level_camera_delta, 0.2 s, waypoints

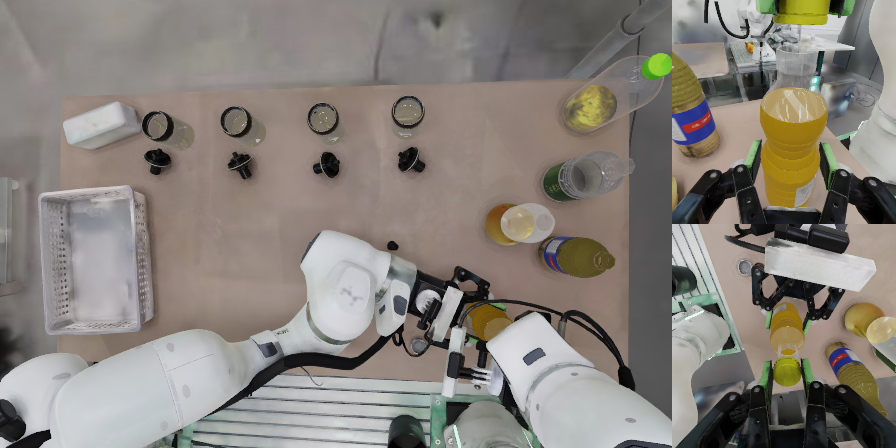R 170 630 -169, 1 100 0, 13 0 99, 31. L 169 762 -166, 89 23 -40, -41 0 -91, 61. Camera 852, -14 99 1, 99 14 0

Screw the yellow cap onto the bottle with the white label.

R500500500500500501469 L500500500500500500460
